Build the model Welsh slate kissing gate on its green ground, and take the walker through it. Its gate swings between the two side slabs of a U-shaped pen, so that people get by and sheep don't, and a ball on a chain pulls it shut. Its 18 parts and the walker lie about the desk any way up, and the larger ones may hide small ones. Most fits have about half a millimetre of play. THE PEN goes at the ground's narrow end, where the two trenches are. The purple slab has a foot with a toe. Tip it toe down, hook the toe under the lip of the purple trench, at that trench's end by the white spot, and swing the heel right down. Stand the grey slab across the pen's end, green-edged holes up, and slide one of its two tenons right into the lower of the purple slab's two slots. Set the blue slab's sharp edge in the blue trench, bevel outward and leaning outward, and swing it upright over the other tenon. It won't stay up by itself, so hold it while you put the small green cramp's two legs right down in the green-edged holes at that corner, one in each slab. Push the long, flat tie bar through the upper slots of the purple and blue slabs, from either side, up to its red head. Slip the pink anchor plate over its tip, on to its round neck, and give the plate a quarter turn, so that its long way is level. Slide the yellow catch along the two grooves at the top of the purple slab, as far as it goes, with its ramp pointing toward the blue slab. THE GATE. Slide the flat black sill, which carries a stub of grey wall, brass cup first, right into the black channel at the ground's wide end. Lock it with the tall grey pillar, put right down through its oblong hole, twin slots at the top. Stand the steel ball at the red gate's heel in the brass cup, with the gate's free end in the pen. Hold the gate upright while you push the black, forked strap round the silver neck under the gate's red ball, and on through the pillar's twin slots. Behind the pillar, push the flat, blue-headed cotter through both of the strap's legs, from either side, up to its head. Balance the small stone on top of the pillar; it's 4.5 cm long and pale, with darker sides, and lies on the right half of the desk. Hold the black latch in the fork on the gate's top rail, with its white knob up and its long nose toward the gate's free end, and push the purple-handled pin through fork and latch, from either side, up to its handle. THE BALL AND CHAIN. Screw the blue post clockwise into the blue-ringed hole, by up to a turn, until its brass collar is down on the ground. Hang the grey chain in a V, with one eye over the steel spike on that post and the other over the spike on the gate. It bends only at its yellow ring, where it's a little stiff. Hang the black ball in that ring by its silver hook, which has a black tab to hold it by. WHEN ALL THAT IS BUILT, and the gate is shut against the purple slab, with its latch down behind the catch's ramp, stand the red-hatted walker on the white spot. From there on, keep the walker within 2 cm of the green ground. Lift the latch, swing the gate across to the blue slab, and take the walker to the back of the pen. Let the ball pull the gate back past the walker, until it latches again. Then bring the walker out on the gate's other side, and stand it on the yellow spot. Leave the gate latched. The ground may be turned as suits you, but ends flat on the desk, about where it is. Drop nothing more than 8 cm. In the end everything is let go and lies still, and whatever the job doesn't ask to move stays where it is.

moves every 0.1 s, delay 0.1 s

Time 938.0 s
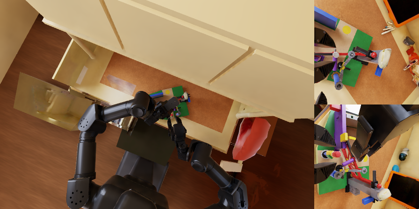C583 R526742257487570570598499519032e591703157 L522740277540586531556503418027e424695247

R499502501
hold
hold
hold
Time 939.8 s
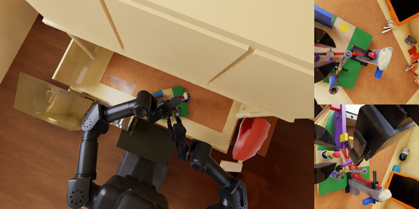C583 R526742257487570570598500519032e591703158 L525745279539587530556503417027e427697246

L501503501
L501503500
L501503501
L501504501
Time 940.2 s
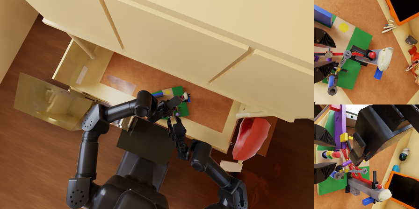C583 R526742257487570570598500519032e591703158 L525746279539587530556503417027e427697246

L501504501
L501503500
L501503501
L501502501500499500473
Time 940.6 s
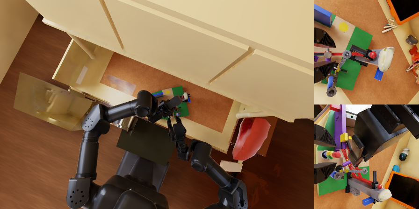C583 R526742257487570570598500519032e591703158 L526747279539587530556503417027e428697246

L501501500500499500473
L501501500500500500482
L500501500500500500488
L500500500500500500488
